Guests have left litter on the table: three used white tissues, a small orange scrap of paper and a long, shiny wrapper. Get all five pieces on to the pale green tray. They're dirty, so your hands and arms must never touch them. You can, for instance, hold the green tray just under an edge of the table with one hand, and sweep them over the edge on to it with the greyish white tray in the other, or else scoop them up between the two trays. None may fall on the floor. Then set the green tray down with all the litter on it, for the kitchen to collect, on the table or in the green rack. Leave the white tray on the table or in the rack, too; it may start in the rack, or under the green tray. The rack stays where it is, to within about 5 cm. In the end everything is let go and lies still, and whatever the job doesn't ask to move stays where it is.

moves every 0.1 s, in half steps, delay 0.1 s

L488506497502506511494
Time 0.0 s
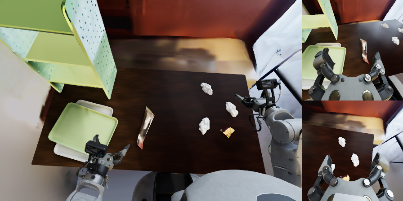C567 R615671335489554584599500513121e625670212 L466673282525529592597498474121e485632157

L479510493503510521494
L458522488504518536483e436482500
L444528483508524547486e414474501
L435538479504528552478
L433540479505526550485
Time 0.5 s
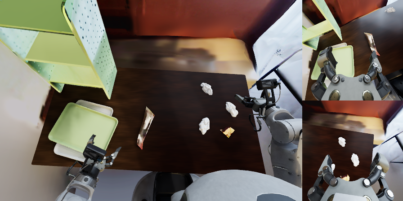C567 R615671335489554584599500513121e625670212 L457677279530533590588527461102e474630157

L429538480506526553478
L427542477506526553485
L425540479505528550478
L423542478505526550485
L419540479506526553478
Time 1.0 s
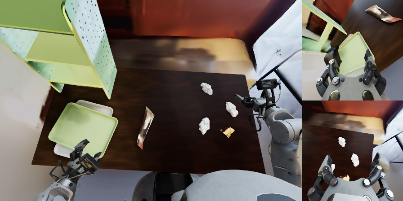C567 R615671335489554584599500513121e625670212 L439687274533542585555565447070e458625162

L417542479504526552485
L414538482505526550478
L411538484507526551485
L409538487507526551477
L410540488505526548484
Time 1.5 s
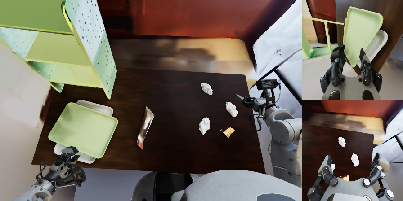C567 R615671335489554584599500513121e625670212 L418696269531552580505583445039e446624169

L440548503503516533488
L470560514502508517495
L496550518501504506500
L500536516
L504516511
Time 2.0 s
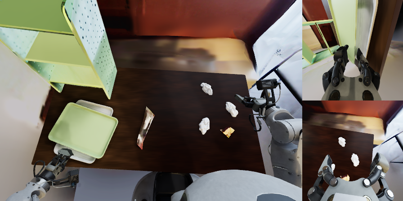C567 R615671335489554584599500513121e625670212 L407708270528556578481583447024e441628178

L501504504
hold
hold
L506510512
L511520523
L514524528
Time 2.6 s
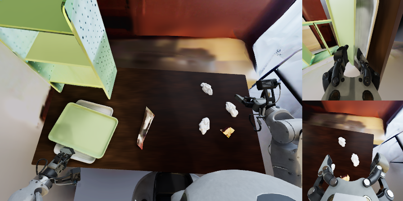C567 R615671335489554584599500513121e625670212 L408710272527556578481583447024e441630180

L512520527
L507514522
L506510518
L504506511500502500477
L503504507500502500477
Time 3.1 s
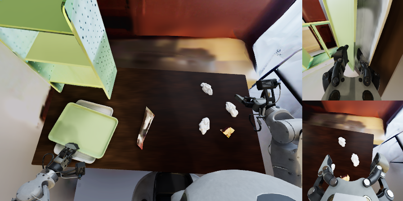C567 R615671335489554584599500513121e625670212 L410714278528556578481583447019e440633183

R492510498497500505500 L503494503502500498487
R486518499491498510500 L507484504504500499495
R470538497483496521485 L516464504509500496495
R460548497477496528485 L520452503513500495496
R450554493472498531479 L545454508513500497495
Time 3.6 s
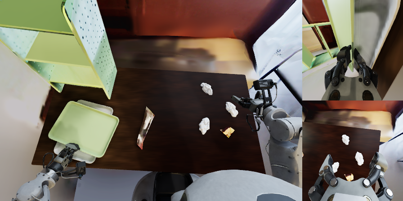C567 R611676334481559578598511516112e623670214 L412710278529553580482585450005e441632181

R448550492472498533487 L569462514509498498495
R445542489472496535481 L604474522
R445538488472496535488e497500524 L621482526
R445530489474496533481e507498524 L637486527503500497496
R446528486472494531487 L637488527
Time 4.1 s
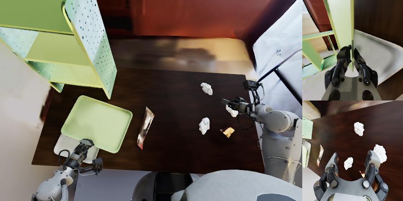C567 R596688331459567561589544512083e618671220 L434704283528549583484587454005e448631172

R446520486472494533481 L639490530502498498495
R444514485472496533487 L638488532
R447508488472496533481e521496523 L641486530
R445502488474496535487e532494524 L638484534503498497495
R458504486473494529481 L643480537e509522512
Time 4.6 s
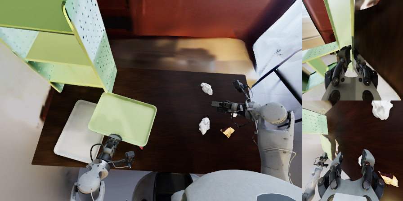C567 R581691327436564542571570501055e618670226 L466703290525550583484587453005e457634168

R454496485471494530487 L642482534e499526524
R453490491474496531482e510494527 L644486533502502498496
R456490496477498530488e517494522 L642484534
R468514497485496513493 L632482534503498495496e514548544
R468526505495498505500 L622480532503498495496e507546551
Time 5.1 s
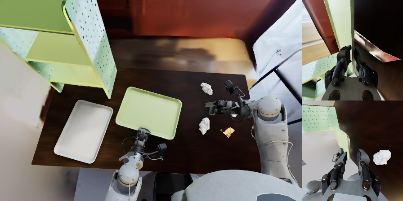C567 R570690324419553526551585486030e621669231 L499702297523549584486587453005e462643173

R474522504 L590486520
R481516502e530494505 L562488516
R491508502e536494504 L524494510e491510523
R503510497 L511492507e484502517
L503494505
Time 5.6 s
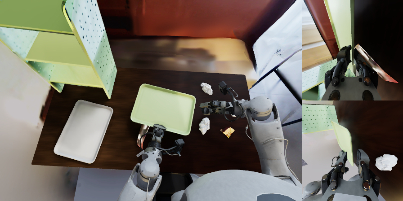C567 R566694325418552525550586486029e623668232 L514700301524549584487587453005e464650180

L503494503
L502494502
L502494502
L502496502
L502496502
hold
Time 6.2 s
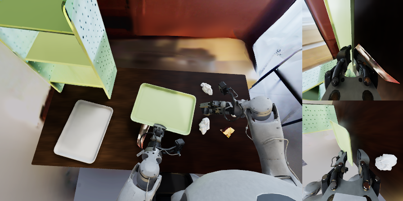C567 R566694325418552525550585485029e623668232 L515700301524548584487588454005e462650181

hold
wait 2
R491500504507498497500
R480500506513496497500
R470502507509496498500
R464506506e509496512
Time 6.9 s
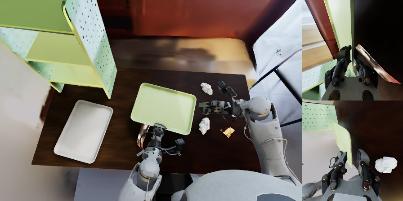C567 R563694326419552526551585490029e623668233 L515699301524548584487588454005e462650181

R465512508e513494513
R474522504
R481516504500500500489
R485510503500500500489
R491506502500500500475
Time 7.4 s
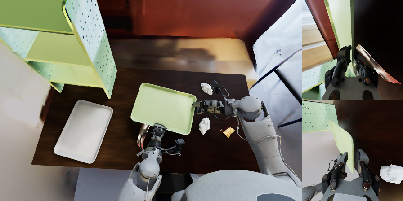C567 R557697327419552526551585491022e623668235 L515699301524548584487588454005e462650181

R496504501500500500481
R498502500500500500492e514496503
Re514496503
hold
hold
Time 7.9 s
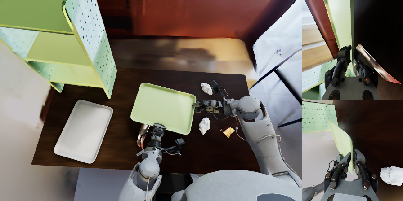C567 R556697328419552527552585491005e624667235 L515699301524548585487588454005e462650181

hold
L501500496500500500518
L499500496500500500518
R514500493500504500496 L497494487500500500515e463486510
R533500489500510500496 L493490478e448476511
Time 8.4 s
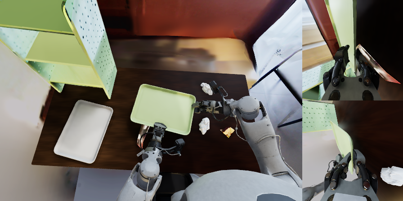C567 R556697327419552526552585491005e625668234 L515699301524547585488588454020e462649181

R574502474500522502496 L461482473503490505500
R605504462500532502496 L431478472506478508500
R626508451498538502496 L414492501511460515500e501492488
R629508445498538502496 L411504529516448518500e527530516
R631506446500540500496 L419502531520444519500
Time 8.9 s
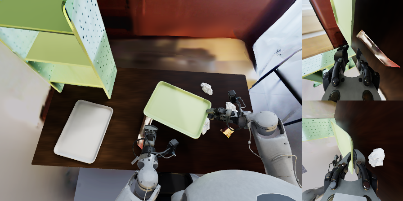C567 R577698319426551544546586479005e630668215 L501695298502542591491591459022e457645179

R631508446500540500496 L419496521519442517500
R630506443500538502496 L421496505517442514500e550540526
R630506443498540502496 L419494494515442514500e535536535
R629506445498540502496 L421498488511446507500
R629504445500540502496 L417502485509446498500
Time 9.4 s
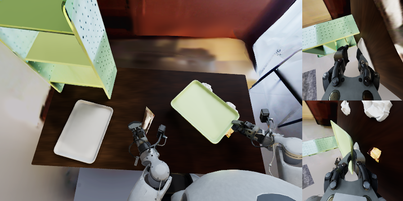C567 R609699306444550566535586464005e629663189 L480693301451525584496595470022e469655185

R629504445500540500496 L408512481502444490500e533524528
R631506446498540500496 L404520480500444482500e529522533
R629504445498540502496 L409524485498446475500
R631504448500540502496 L414532482495444468500
R631506446500540502496 L426534481495444466500
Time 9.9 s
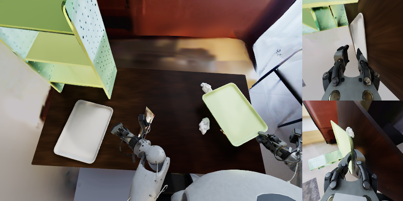C567 R640700294468550581520587454005e622658177 L458698296422535552525594475022e481661191

R634506444498540500496 L437532479497444467500e592520548
R627504447498538500496e477502501 L459546482498458475500e591514541
R622504450500538502496e482506506 L477564483496470481500
R590500465502528502496 L489560487496484491500
R561498477500518500496 L495542495498494498500
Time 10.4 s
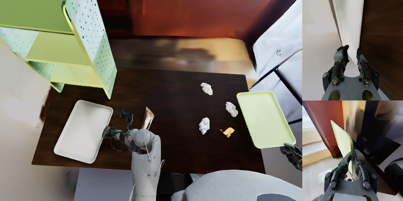C567 R670702281494551586503586449005e617657175 L447709292419554522552584486022e497664200

R527496492500508498496 L498524498e518498504
R513496499 L499510496e518498500
R504496501 L499502496
R504496501 L497502495
R504496501 L497502495
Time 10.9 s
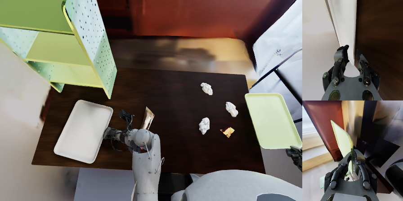C567 R675702279499551586500586449005e617657175 L447713292419554521553584487022e499664202

R504496501 L497502495
R504496501
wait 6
R516508500 L489510502
R533514499502504500496 L481518504500502500500
R564530496502508498496 L474518506
R583538496503510497496 L471514510
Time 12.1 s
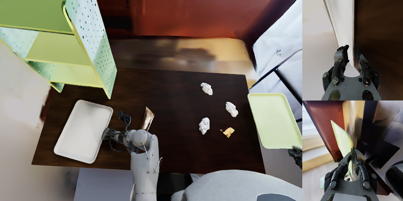C567 R680704279501550587500587450005e619658177 L445715292419555521553584486022e498665202

R583548496503510497496 L473510510
R570550500502508498496 L475506509
R541562499 L480508508500500500478
R523566499 L480510506500500500478e504502509
R500566500 L484492496500508498488e502496484
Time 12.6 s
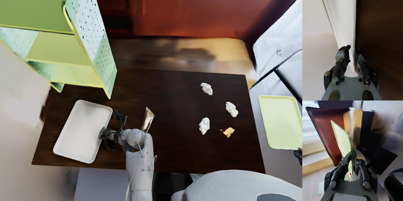C567 R696716279508547588499588453005e627661184 L439718293419554521552584486009e495665202

R490560500 L491478486499514494500
R477540501 L490456463496530489500
R471522502 L483436447495544487500
R473510502 L474432433494552488496
R480506499e480504499 L470436432494554492496
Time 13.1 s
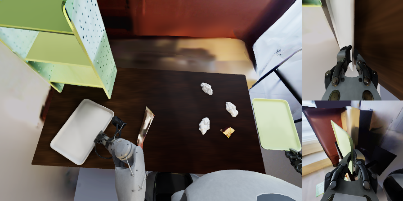C567 R692725279508548588499588452005e627663187 L437710287433563539555578469005e488658186

R488506497 L466450433493556496496
R496502499 L463460438495558497496
L463472446492560498496
L467476458492558500496
L471480473491558502496
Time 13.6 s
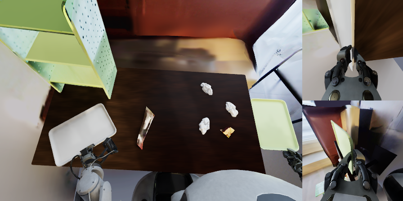C567 R691726279507548588499588452005e625663187 L431700273465569563535572441005e467631161

L473484482491558502496
L473484492491558502496
L472484496491560502496
L474484504491560502496
L473484508491558504496
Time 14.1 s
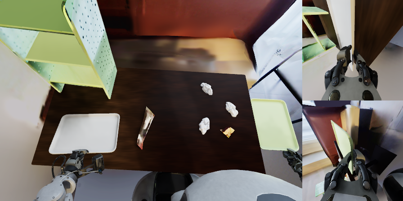C567 R690726279507548587499588452005e625663187 L426697270502574567499567426005e447610163

L480482518491558504496e442482555
L481482522490558506496e445494559
L487476538494558507496
L495476548494558507496
L504480554492560506496
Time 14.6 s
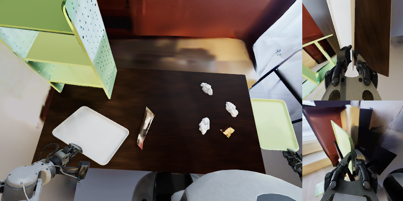C567 R690726279507548587499588452005e625663187 L422693274531580551459560431005e432604179

L509482558494560507496e451494599
L516484563496560509496e459492608
L522486567496558509496
L530488568496560509496
L532492567496560509496
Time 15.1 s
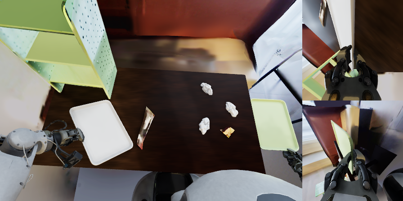C567 R690726279507548587499588452005e625663187 L426690288546585525425552460005e421600205

L536494566496556509496
L537494562498554510496
L529498544498540508496
L518500527499526506496
L508502510498512502496
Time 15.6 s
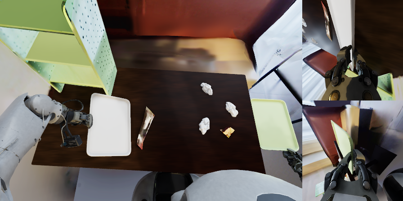C567 R690726279507548587499588452005e625663187 L434688302545589503411545495005e421592232

L505500503
hold
hold
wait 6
L515500499501498504496
L528500496502498511496
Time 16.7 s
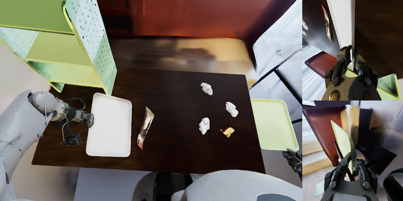C567 R690726279507548587499588452005e625663187 L435689302544590500410544497005e421591235

L565498492502500509496
L594496493503498507496
L612496493
L616496496
L618496506
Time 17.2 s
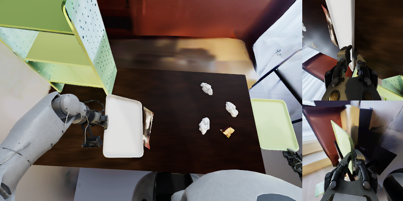C567 R690726279507548587499588452005e625663187 L454689300538592502408538495005e421591232

L618498513500500498496
L615500516
L615500516
L615500516
L614502512
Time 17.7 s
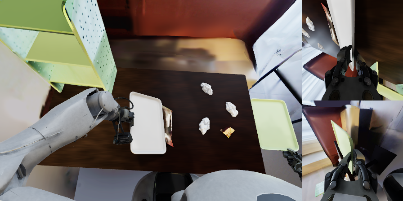C567 R690726279507548587499588452005e625663187 L483688305539592503408539494005e425588245

L615502508
L618500504e554486580
L618500504e561486582
L614502505500506502496
L615500508
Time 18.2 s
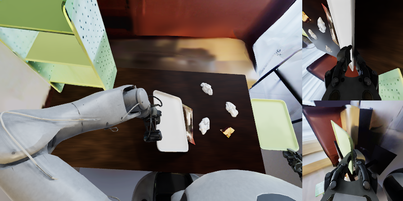C567 R690726279507548587499588452005e625663187 L512689307539592502408539494005e437586264

L615502508
L617500510
L617500510e594494563
L618500513e604488557
L613500518
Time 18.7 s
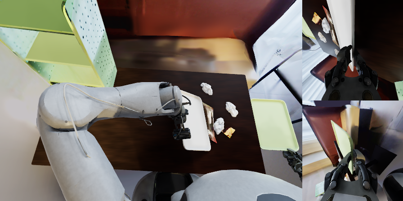C567 R690726279507548587499588452005e625663187 L542689309539592501408539495005e457588280

L613500516504504501496
L617500510
L612500505e608498523
L608500502e609490515
L575500505
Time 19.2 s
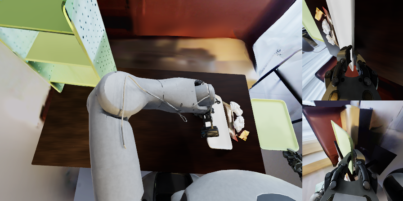C567 R690726279507548587499588452005e625663187 L570689311539592500408539497005e481589288

L548498505
L521500505
L508500502e516490500
Le511488498
L497500505
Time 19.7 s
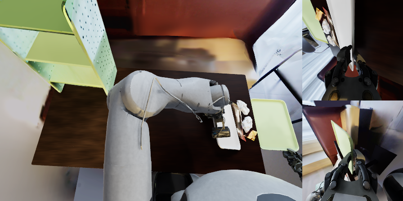C567 R690726279507548587499588452005e625663187 L579689311539592501408539497005e492588289

L499500504
hold
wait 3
L518500502
L539498501
L571500496499498496496
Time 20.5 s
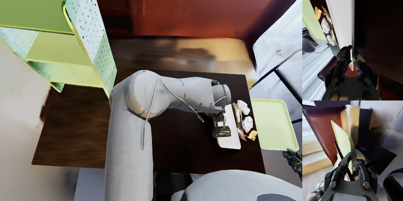C567 R690726279507548587499588452005e625663187 L581689312538592502408538498005e495588289

L594504493497496493496e580510490
L603508491497498493496e589514486
L600508492501500494496
L596512491500500490496
L598516485499500487496
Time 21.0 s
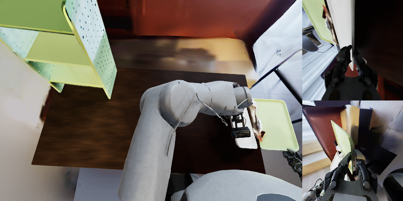C567 R690726279507548587499588452005e625663187 L603690311543590503410543496005e512592286

L574514488498500489496
L554512490498500491496e543518481
L509500496e507490497
L471490500
L426472510
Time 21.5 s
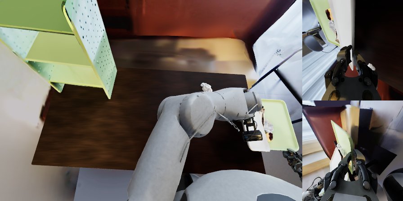C567 R690726279507548587499588452005e625663187 L615692309549587502413549497005e520596283

L399462512
L386456521498500498496
L389458530498502498496
L386466548500504500496e428440502
L388470559500506502496e439448496
